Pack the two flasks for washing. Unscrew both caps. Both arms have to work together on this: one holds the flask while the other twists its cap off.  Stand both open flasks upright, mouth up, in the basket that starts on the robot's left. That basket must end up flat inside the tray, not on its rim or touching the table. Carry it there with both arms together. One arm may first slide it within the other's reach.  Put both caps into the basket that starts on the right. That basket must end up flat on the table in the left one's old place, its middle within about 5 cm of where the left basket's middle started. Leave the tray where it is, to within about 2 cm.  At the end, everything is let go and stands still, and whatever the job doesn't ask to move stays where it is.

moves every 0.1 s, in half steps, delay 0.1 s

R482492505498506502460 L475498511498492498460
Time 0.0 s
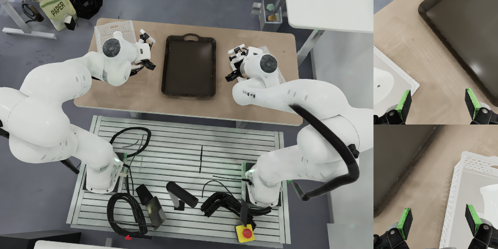C569 R567759427485587548582483555081e604646303 L455752438523585548579513440082e398646315

R465484510496512504460 L451496523496484494460
R453478515494516502460 L434494532494480494460
R457480516494516502468 L439492527492480494468
R459482516494516502477 L441492527492478494476
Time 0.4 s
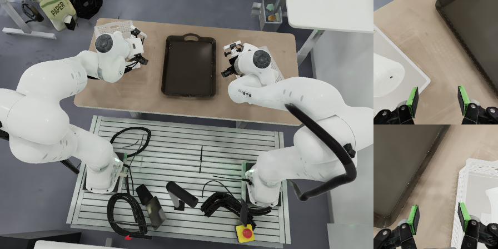C569 R559756429487588547587487548057e602646304 L445751442520586548586508450058e397646316

R457482516494516504485 L440494531494478494485
R455480517494516502494 L440496531494480494493
R455478517496516502500 L440496531494480492500
R455480515496516502500 L440494529494480492500
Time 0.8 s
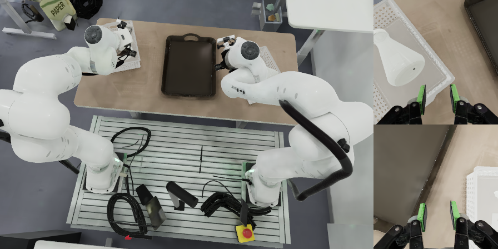C569 R550751432490589544592492538037e599646307 L432750448516587546593501464038e397646317

R457480514494516504500 L440494529494480494500
R457480516494516504500 L440494529494480494500
R457478518494516502500 L440494531494478494500
R455480517494516502500 L440496529492478492500
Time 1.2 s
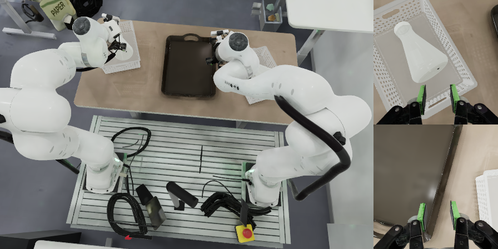C569 R540747434492590542596496526037e597646311 L418749454514588545598495479038e397646321

R455480515494516504500 L440496531492480492500
R455480517496518504500 L440492531494480494500
R457480514496518502500 L438494532494480494500
R455480517494516502500 L442494529494480494500
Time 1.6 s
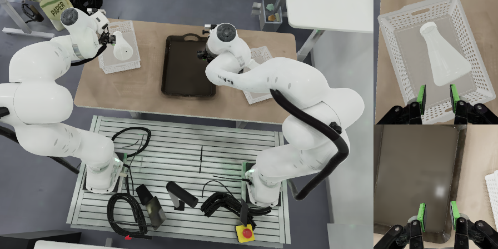C569 R531743437494592540599500514037e595647317 L405748460511590542599490496038e397646326

R457478516494516502500 L440494531494480492500
R473488512496508502500 L465496518496488496500
R476490507498508500500 L471498516496490496500
R476490507498510502500 L469496516496488496500
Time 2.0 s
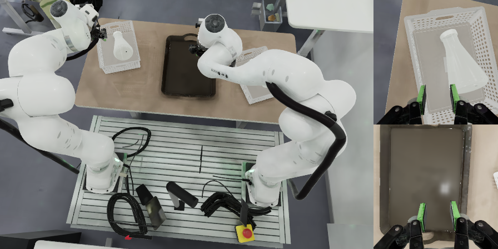C569 R523740440496593537600503505037e594649323 L395747465510591540599486508038e397646331

R471486510496508502500 L459496520496488496500
R482492507 L477496513498492498500
R490494505498506500500 L486498509498494498500
R486494503500506500500 L482498507498494498500
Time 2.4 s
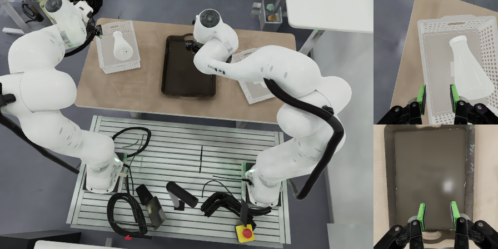C569 R519738441496594535600504500037e593650326 L389747468509592539598484515038e397647334

R484492505500504500500 L479498511498494498500
R490496507498504500500 L484498509498494498500
R492496504 L488498507
R490494503500504500500 L486498507498496498500
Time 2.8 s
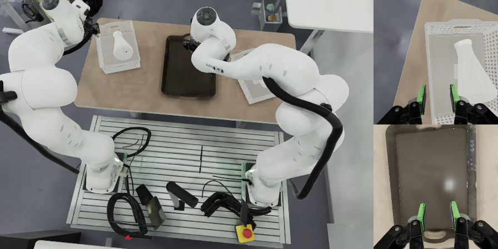C569 R517737442497594535600505496037e592650328 L386747469508592538597484520038e397647336

R488494503 L486498509498494498500
R494498502500502500500 L488498507
R496498502 L496498504
hold
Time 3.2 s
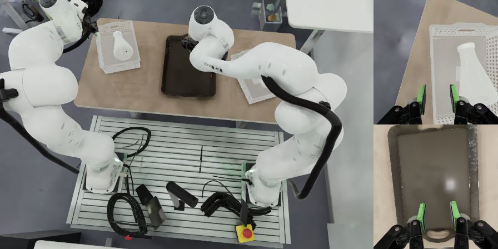C569 R515736442497594535600505495037e592651329 L384746470508593537596483522038e397647337

hold
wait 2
L498524500
L498548498
L500566500
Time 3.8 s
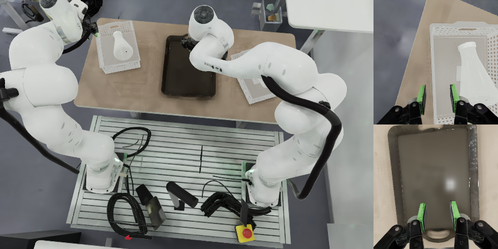C569 R515736442497594534600505494037e592651329 L383749470508593536596483523038e397648338

L502562502
L506558502
L506560502
L508560504
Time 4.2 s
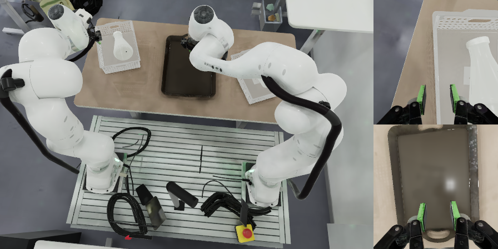C569 R515736442497594535600505494037e592651329 L384763470508593536596483523038e399649345

L510554505
L506528504502498500462
L502506502502498500462
L498494498502500500465
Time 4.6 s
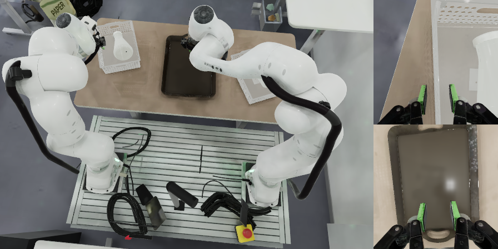C569 R515736442497594535600505494037e592651329 L385772471507593537596483523031e401651351

L500498496500500500473
L500500498500500500482
L500498500500500500491
L500498500500500500492
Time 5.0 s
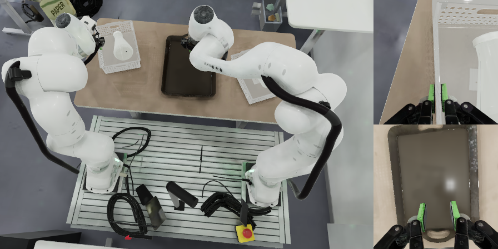C569 R515736442497594535600505494037e592651330 L385771470507593537596483523009e401651350

L500498500500500500492
L500498500500500500492
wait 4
R476508505500500502500 L517500489500504500492
R451514511500500504500 L535500478500508500492
R435518516500500506500 L548500467500512498492
R439514519 L546498467502512500492
R441512517500500504500 L544498471502512500492
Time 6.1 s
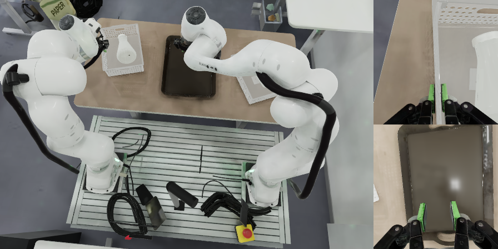C569 R505739444495594535600508494037e589654336 L393771466510593536597483517009e401650347

R439514516500500506500 L546500471502512500492
R441516517 L546500471500512500492
R441514517500500504500 L544498471500510500492
R439514516500500504500 L546498471502510500492
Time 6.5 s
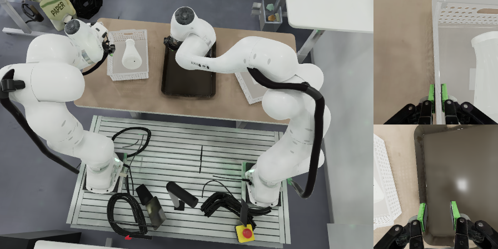C569 R492742447491593535599511495037e584659344 L402771460513593535598483508009e401648342

R441512515500500504500 L544500471502510500492
R467508512 L525500483502506500492
R471506510500500502500 L521498487500506500492
R471504510 L523498489500506500492
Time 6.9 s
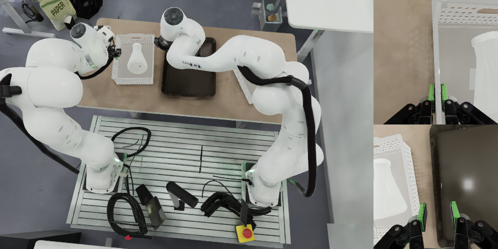C569 R482745449489593534599514494037e579665350 L410771455516593534599483502009e401647338

R462508508500500504500 L531500482500506500492
R476508507 L517500489
R486500509 L510500491502502500492
R482500505 L512498493502504500492
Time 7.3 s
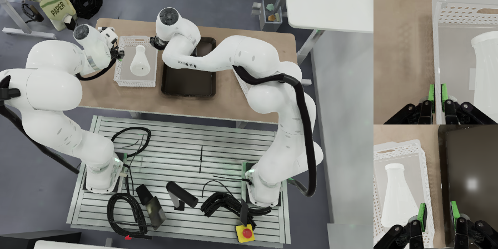C569 R476746451487593534599516494037e576669353 L414771452517593533598483498009e401647336

R480504503500500502500 L516498493
R484504505 L512498493502502500492
R488502507 L510500493
R484502503 L512500493500504500492
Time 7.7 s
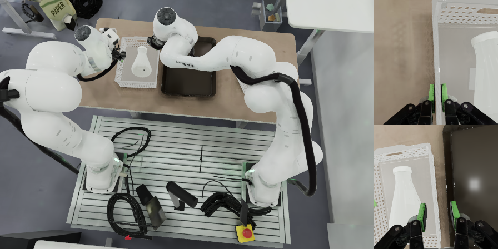C569 R473747452486593535598517494037e574671354 L417771451517593533598483496009e401647335

R486502505 L512500495
R492500504 L508500498
hold
hold
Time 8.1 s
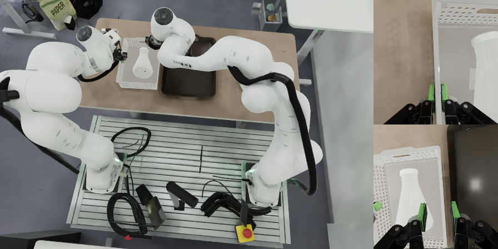C569 R471748452486593535598517494037e572673355 L418771450518593533598483494009e401647334

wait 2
R500520496
R499544490
R497560488
R498560492
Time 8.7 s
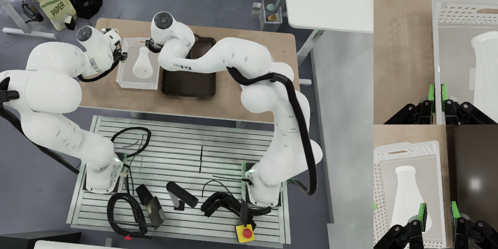C569 R471754451487593534599516494037e572673356 L419771450518593533598483494009e401647334

R496556496
R494558498
R492556500
R492552500
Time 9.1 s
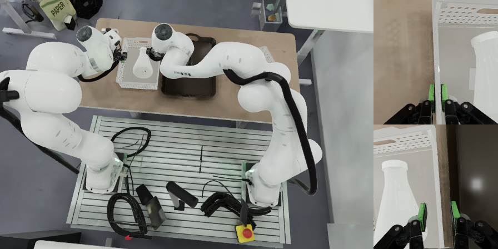C569 R470766450487593534598516494037e570676357 L419771450518593533598483494009e401647334

R494528500502500502462
R496506500500500502462
R502494502500500502465
R502496500500500500474
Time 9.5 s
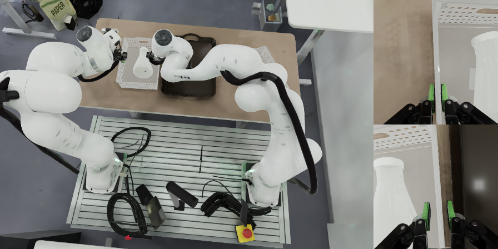C569 R469771450486593535598517494021e569678358 L419771450518593533598483494009e401647334

R500502498500500500483
R498500498500500500491
R500500498500500500491
R500500498500500500491
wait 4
R504476498 L504476500
R506452498 L508450500
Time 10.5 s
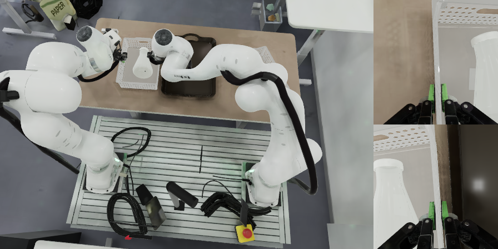C569 R469771450486593535598517494009e569678358 L419771450518593533598483494009e401647333

R510436495 L510436497
R508444496 L510442495
R504474498 L504474498
R500496498 L500494500
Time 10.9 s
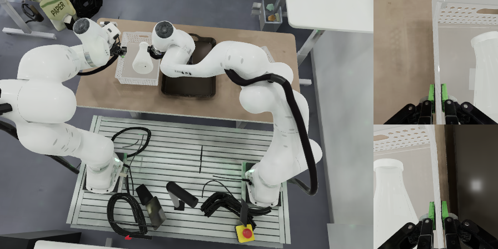C569 R471759450487592536598517494009e571673355 L420759450518592533598483494009e399646326

R498506498 L498506498
hold
hold
hold
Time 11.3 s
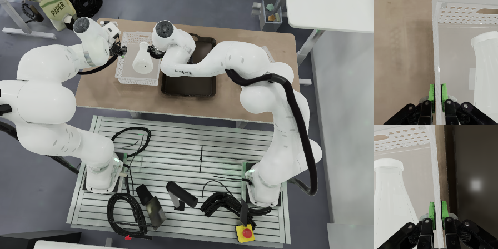C569 R471759450487593535598517494009e572672355 L421759450518593533598483494009e399646326

R524500501 L526500501
R552500499 L554500499
R574500496 L576500498
R572500492 L574502496
R568500492 L568504496
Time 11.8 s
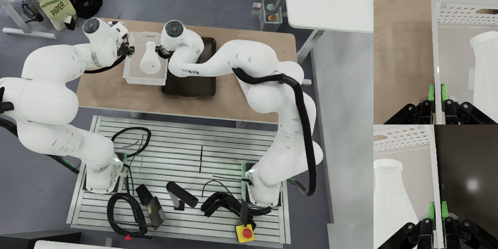C569 R482759450487593535598516494009e578668352 L432759449518593533598483494009e401646327

R568498494 L570502498
R570498494 L570502498
R568498494 L568502498
R568498492 L570504496
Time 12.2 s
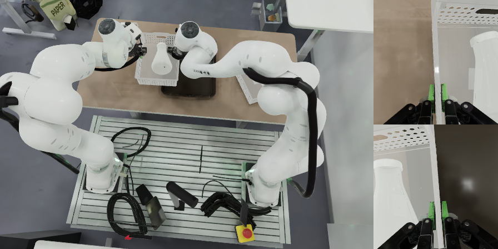C569 R497760449487593535598516494009e585661347 L446759448518593533598483494009e404646329

R568498494 L570504498
R568498494 L568504498
R568498494 L568502498
R568498494 L568502498
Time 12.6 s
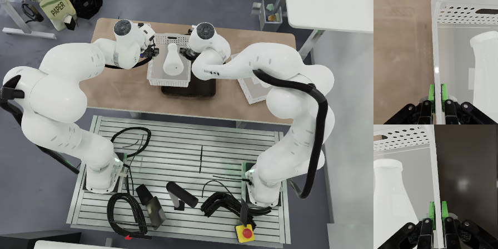C569 R512760448487593535598516494009e590656342 L461760448518593533598483494009e407647333

R568498494 L570502498
R568500494 L568506498
R566504494 L568508498
R554520495 L554526499
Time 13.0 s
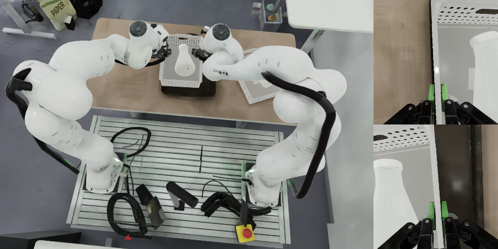C569 R526760447487593535598517494009e594653336 L476760447518593533598482494009e411648337

R540536496 L540542500
R524544497 L526550501
R516542501 L518548503
R506520502500500502527 L506526506502500500528
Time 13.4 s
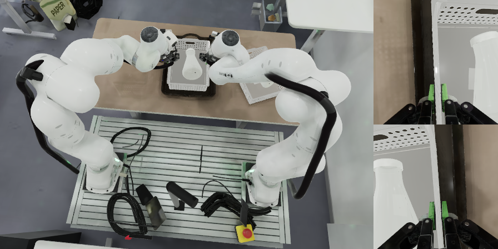C569 R535768446486593535598517494009e596653336 L484768446518593533598483494009e414650344

R500502502500500500527 L500508504500500500528
R500500500500500500526 L500500500500500500526
R500500500500500500518 L500500500500500500518
R500500500500500500510 L500500500500500500510
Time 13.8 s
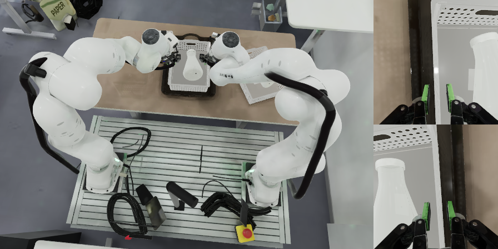C569 R535769447486593535598517494030e596653337 L485770447519592533598482494030e415651346

L496502500
L496502500
L496502498
R506474500 L492470498
R510446499 L488436499
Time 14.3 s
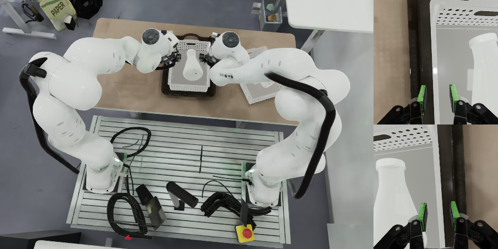C569 R535769447486593535598517494036e596653336 L485769447519592534598482494036e415651345

R525420489500500496540 L498412506494500502500
R537418478498500494540 L513418513488498505500
R548438471498502494540 L533458524484498505536
R552456469496502492534 L540488528482498505536
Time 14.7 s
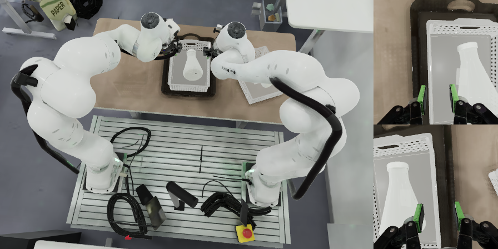C569 R540753445488593535599515494051e597649325 L487752449518594530598483496038e413649340

R544472469498500492526 L537508524484498503533
R542466472498500492518 L534502526484498505525
R548462469498502492510 L535496524484498505517
R546464471498502492500 L535498524486498505509
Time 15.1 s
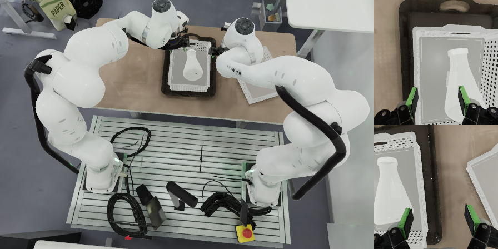C569 R550746439494594533599509493080e597647314 L495751454515597519599485499067e418653350

R543466474498502494500 L533502524486498505500
R537472474498502494500 L527502520486498505500
R537472478 L527498518488498505500
R527478480500500496500 L521500517490498503500
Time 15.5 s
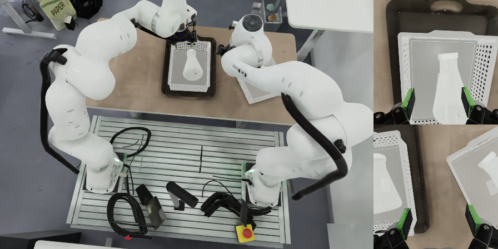C569 R558739434499595532600504491081e598646305 L502751458513599510599487502072e423658359

R517490489 L509502510
R514490491498500496500 L509500510494500502500
R516490491 L511502509494500502500
R518486491 L515504511492500502500
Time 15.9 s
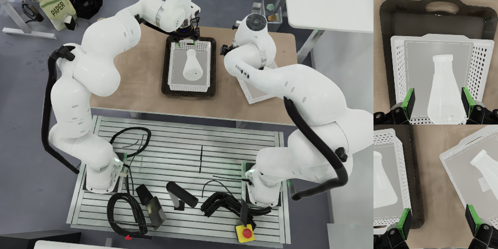C569 R562736431500595531600502491081e598646301 L506750460512599506599488503072e425662363

R516490491 L511504511494498502500
R512494491500500498500 L509502510494498502500
R512492491 L508500508
R512490491500500496500 L508502508494500502500
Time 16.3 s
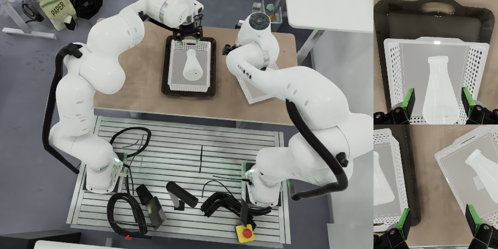C569 R564734430501595531600501491081e599646299 L509750462511599502599489504072e428666367

R512492493 L506504506
R508498498 L502504506
R504500500 L496504502
L494504500
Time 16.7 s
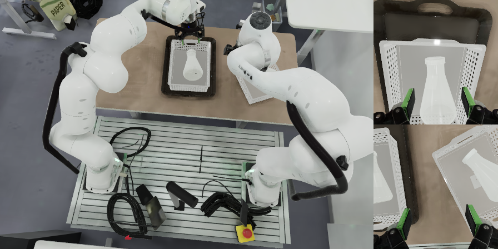C569 R565733429503595531600500491081e599646297 L510750463511599500599489504072e430668370

L494504500
L494504500
L494504500
L496502500
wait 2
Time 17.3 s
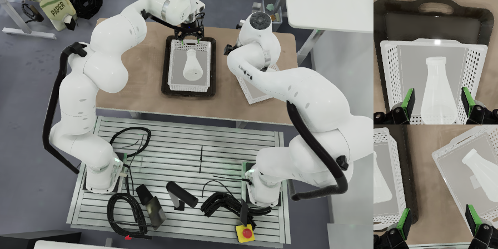C569 R566733429503595531600500491081e599646297 L510750463511599500599489505072e430669370

hold
L502526500492500502500
L504554498482498503500
L510572501478498499500
L512570503480500499500
L508560496486500499500
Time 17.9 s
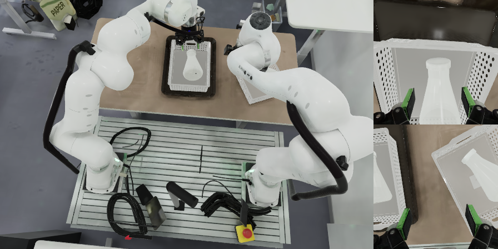C569 R566733429503595531600500491081e599646297 L510762462509599488599492507072e432676376

L510560493490500499500
L510562491
L510562493
L508534496502500498460
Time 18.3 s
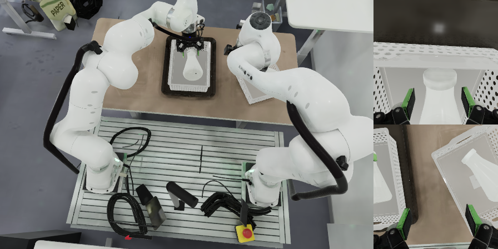C569 R566733429503595531600500491081e599646297 L511775460509598482599492507072e434682380

L504508500500500500460
L500494502500500500460
L500498500500500500460
L500504500500500500460
